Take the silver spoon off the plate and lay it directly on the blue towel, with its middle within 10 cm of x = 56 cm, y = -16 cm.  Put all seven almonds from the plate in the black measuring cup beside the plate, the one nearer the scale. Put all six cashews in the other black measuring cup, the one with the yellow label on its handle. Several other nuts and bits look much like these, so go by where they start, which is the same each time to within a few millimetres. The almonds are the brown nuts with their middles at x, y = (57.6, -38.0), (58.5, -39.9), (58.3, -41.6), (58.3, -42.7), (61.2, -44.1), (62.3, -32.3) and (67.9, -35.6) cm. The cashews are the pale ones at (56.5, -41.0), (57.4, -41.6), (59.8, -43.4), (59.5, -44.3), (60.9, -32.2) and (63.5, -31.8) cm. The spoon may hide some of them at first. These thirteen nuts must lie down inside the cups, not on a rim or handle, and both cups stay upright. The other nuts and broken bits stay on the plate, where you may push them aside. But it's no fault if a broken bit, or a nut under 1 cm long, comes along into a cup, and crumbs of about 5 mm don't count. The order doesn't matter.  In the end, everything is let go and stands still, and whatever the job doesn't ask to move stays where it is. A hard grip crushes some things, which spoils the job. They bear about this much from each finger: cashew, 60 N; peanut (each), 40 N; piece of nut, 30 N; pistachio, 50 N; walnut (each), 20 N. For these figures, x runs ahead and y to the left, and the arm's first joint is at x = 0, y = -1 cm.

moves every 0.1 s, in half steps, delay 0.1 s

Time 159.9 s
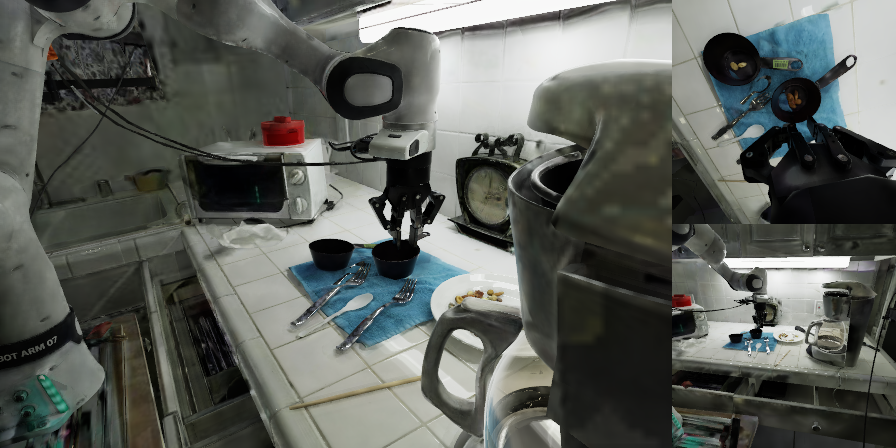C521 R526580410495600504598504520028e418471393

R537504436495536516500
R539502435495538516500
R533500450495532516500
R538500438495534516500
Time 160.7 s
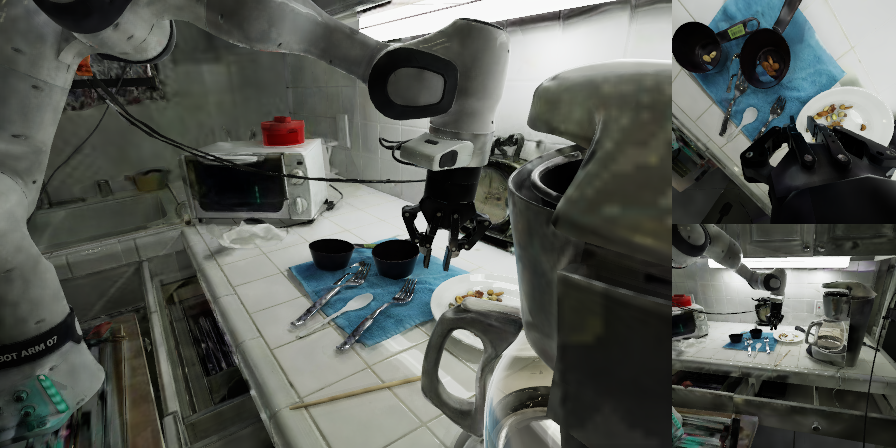C521 R535581390486599507597515483028e429479391

R530516471494526514500
R526520480495518512500
R523522488496510509500
R518520495496506509500
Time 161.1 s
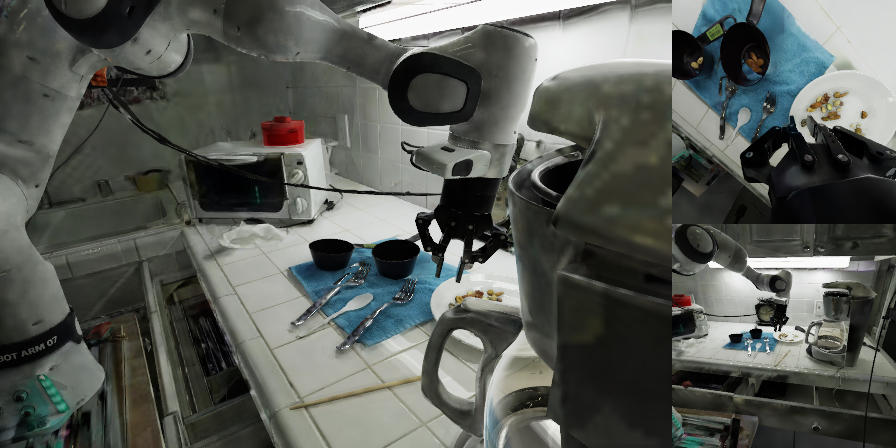C521 R539584386484598508594518471028e434484390

R514516497497504508500
R513514498497502508500
R510508497496502506500
R508508498496502506500
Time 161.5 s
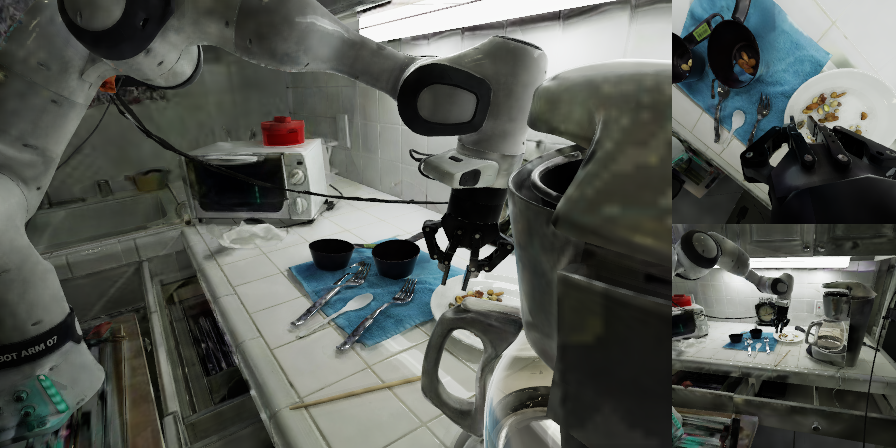C521 R541587386483598507593519470028e437487390

R506508499498500505500
R504506500498500505500
hold
hold
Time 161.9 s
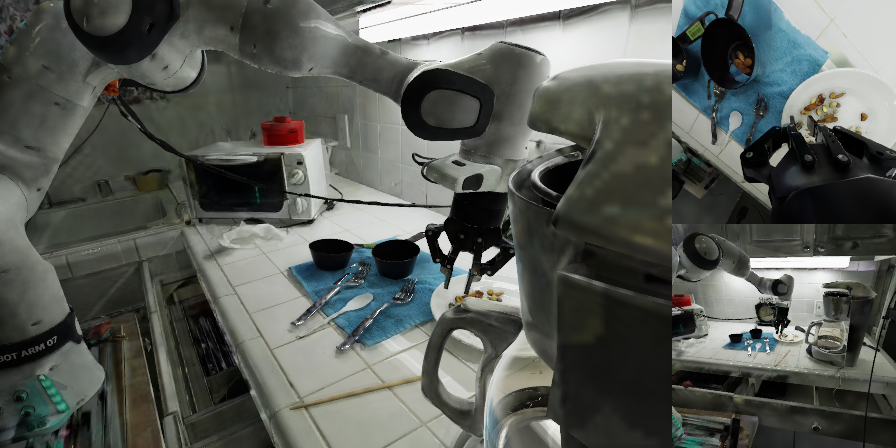C521 R542588385483598507593519469028e438489390

hold
hold
hold
hold
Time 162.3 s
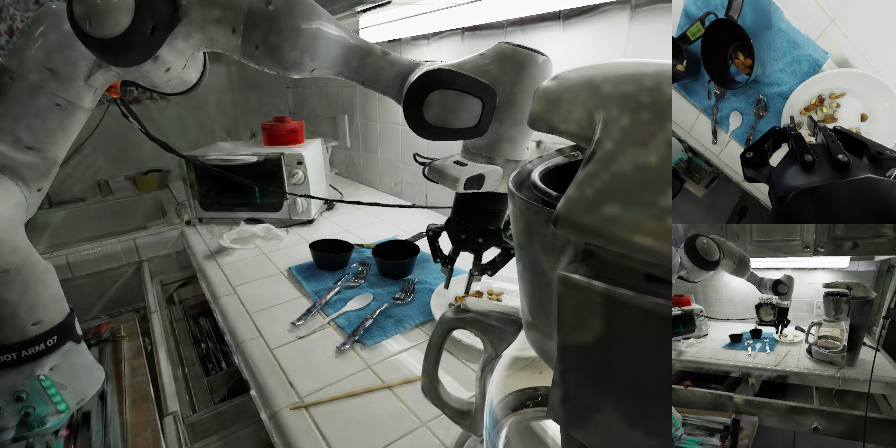C521 R542588386482598507593520469028e439490390

hold
hold
hold
hold
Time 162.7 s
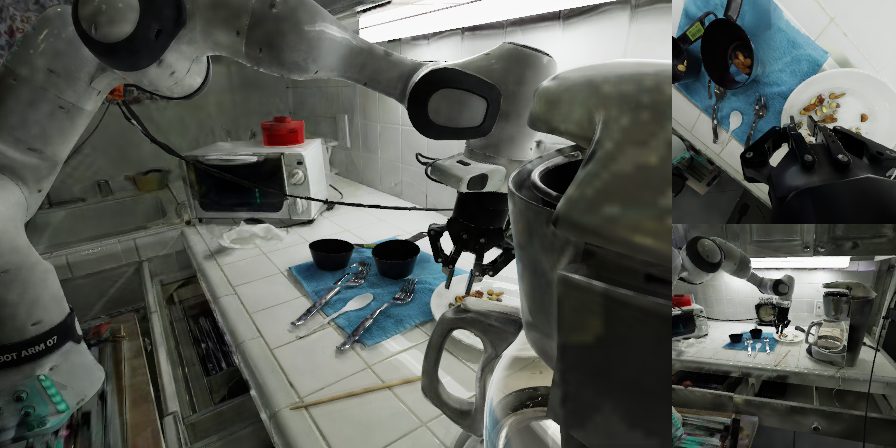C521 R542589385480598506593521469028e440491390

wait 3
R499500503
R501502502
R503508501
R504514500
R507520501
R509522500
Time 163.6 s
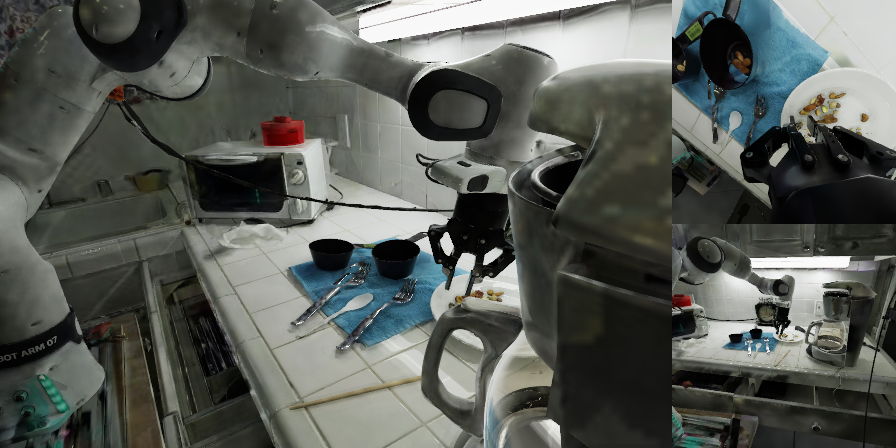C521 R542589385480598507593521469028e440491390

R511518499
R511518499
R513520498
R513516498
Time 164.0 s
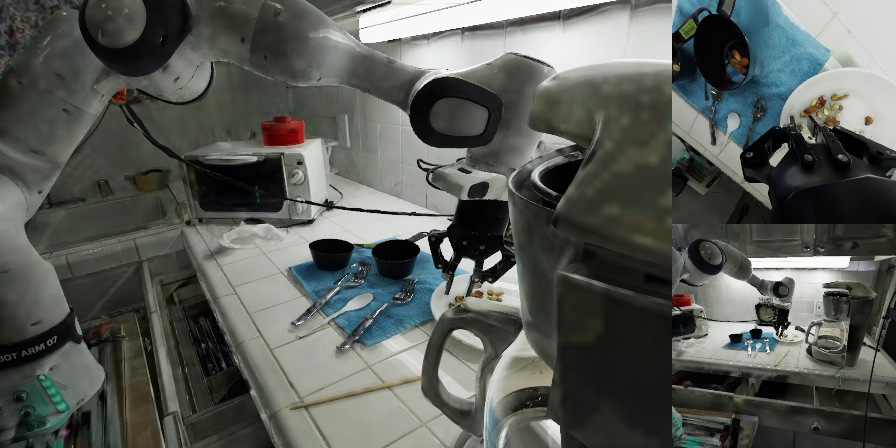C521 R542592386479598506593522469028e441493391

R514514497
R514512497
R513508495
R513506495
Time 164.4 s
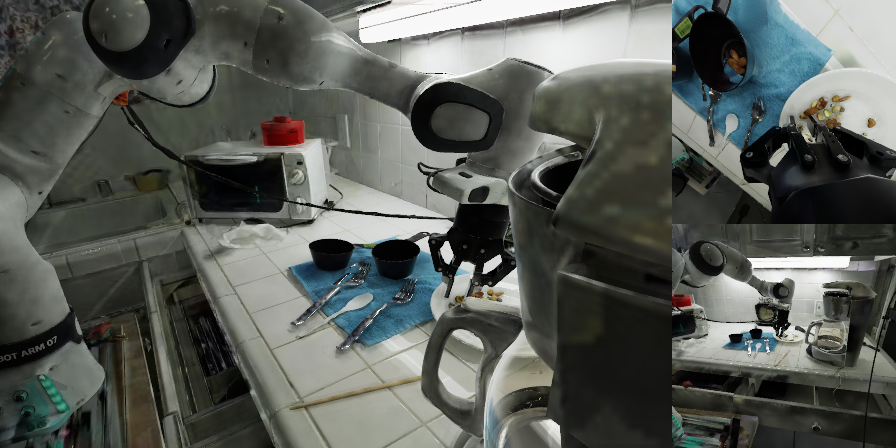C521 R542593386479597506592522469028e441494391

R512506496
R513506498
R513506498
R513506498
R511504499
R507504501
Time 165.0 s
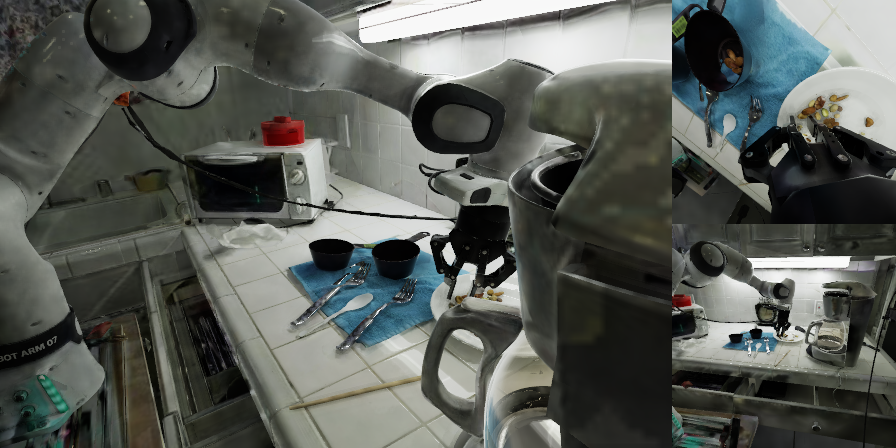C521 R543593385480598506593521469028e442494391

R504502503
hold
hold
hold
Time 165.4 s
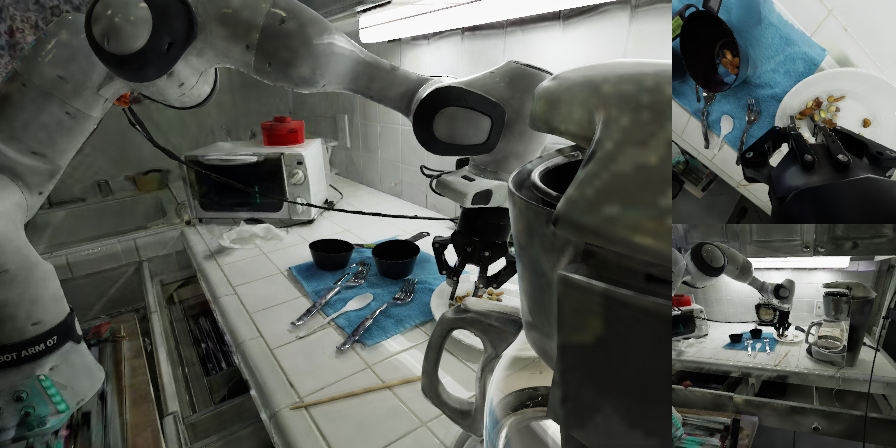C521 R544594385480598506593521469028e442494390

hold
R497502499
R497506499
R497510499
R497516499
R497514499
R497512499
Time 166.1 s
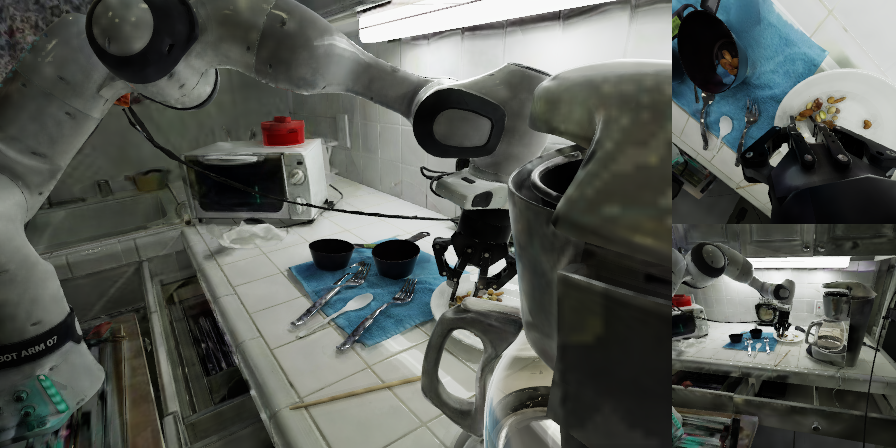C521 R544595385481598506593520469028e442495390

R496512500501500502472
R496514500501500502472
R496514500501500502476
R496514500501500502482
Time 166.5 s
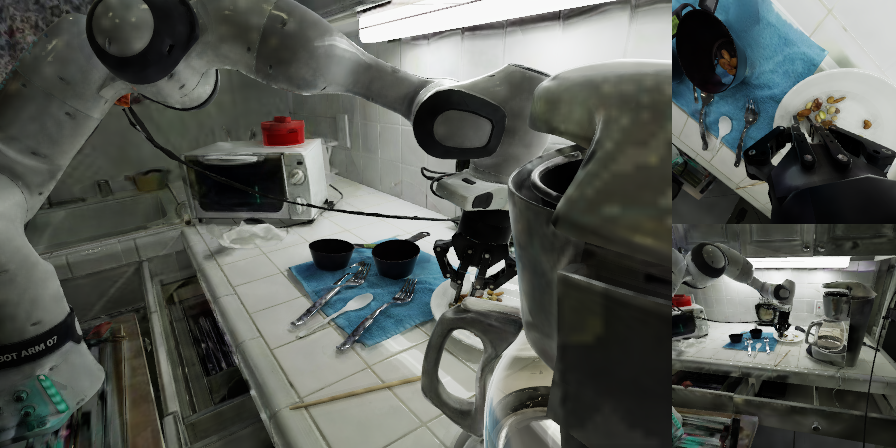C521 R544595385481598507593520469017e442495390

R496514500501500502482
R496514500500500500482
R496512500
R496512500
R496496500
R496478500
R496458500
R496436500
R493434499
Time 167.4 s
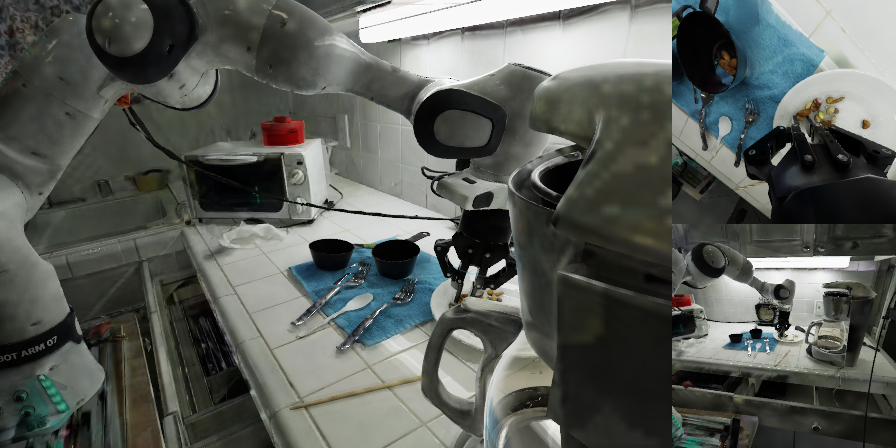C521 R545594386481598507593520469017e442495390

R487436497
R481450494498500505490
R480464492496500506490
R479474490496500506490
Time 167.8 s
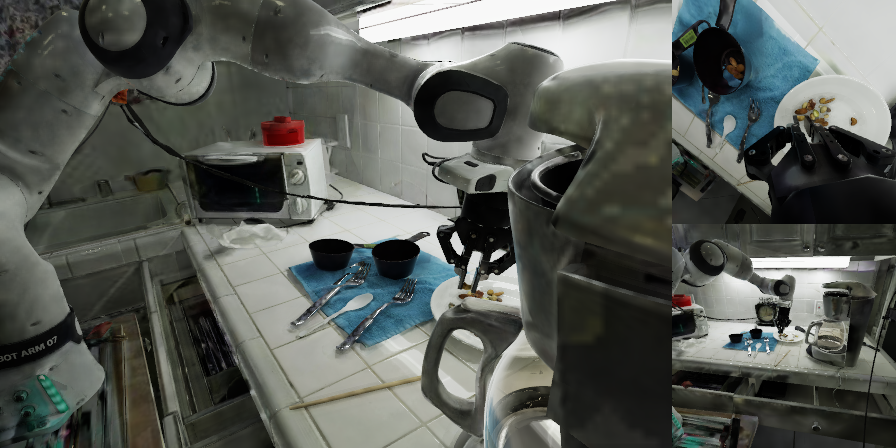C521 R546589386483598508593519469017e441493390

R479478490496500506490
R479478490496500506490
R480478492496500506490
R485478492496500505490
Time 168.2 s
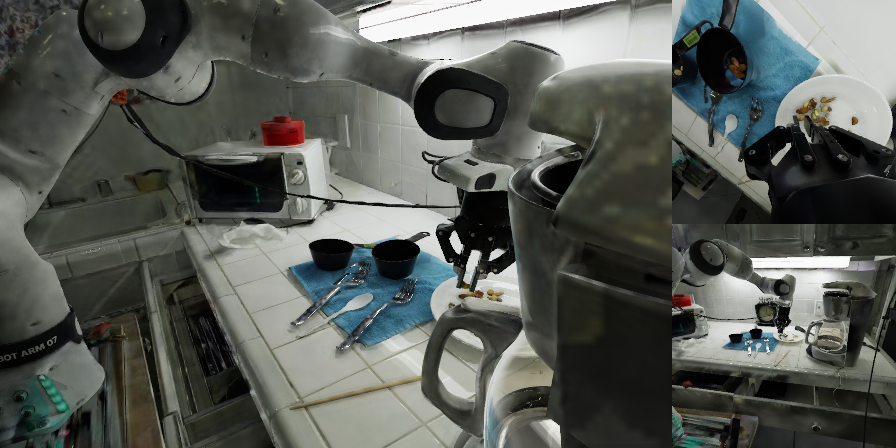C521 R546588386482598508593520469017e441493389

R490482494
R494488496
R496496500
hold
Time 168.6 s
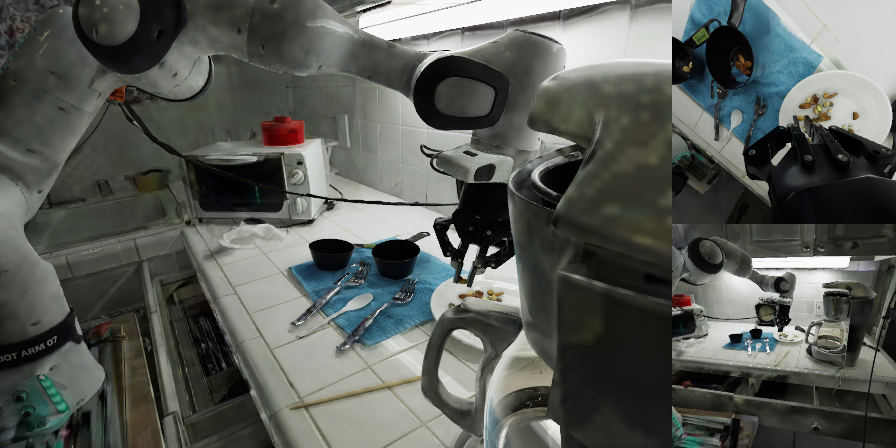C521 R544585385481598507593521469017e440492389

R498506501
R498506501
R499506498
R499506498
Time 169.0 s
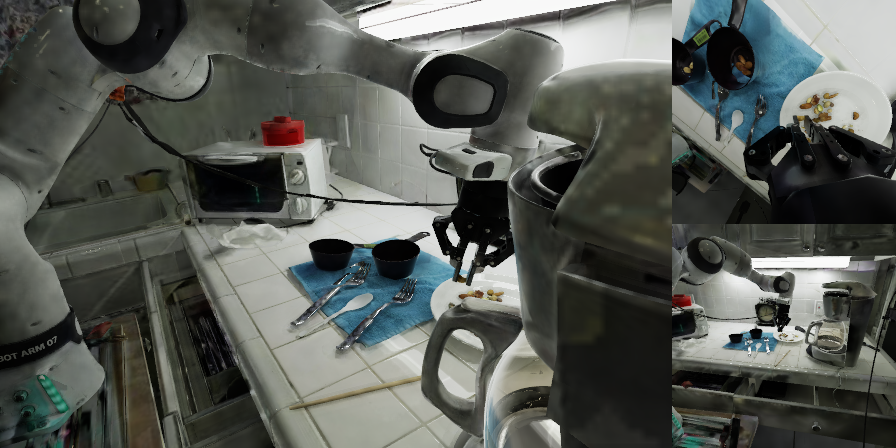C521 R544585386480598506593521469017e440491390

R501504497
hold
hold
hold
